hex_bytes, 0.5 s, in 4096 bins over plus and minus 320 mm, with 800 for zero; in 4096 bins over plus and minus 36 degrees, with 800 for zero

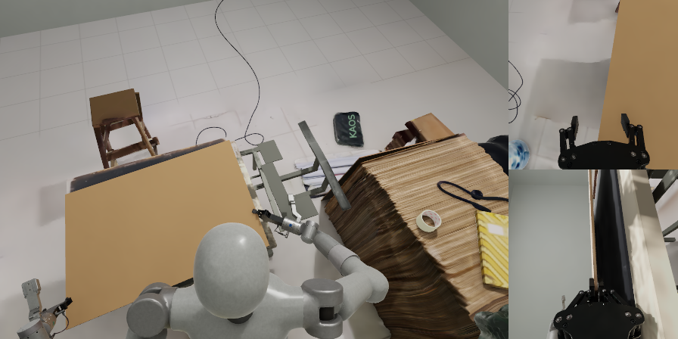R 29 1254 535, -92 5 39, 6 100 2, 5. L -708 1227 142, -36 83 43, 85 10 52, 70. Camera 1304, 2 86 52, 100 -2 0

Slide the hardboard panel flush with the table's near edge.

8017FE800800800800FFF59F91A6D85E85A097E01B
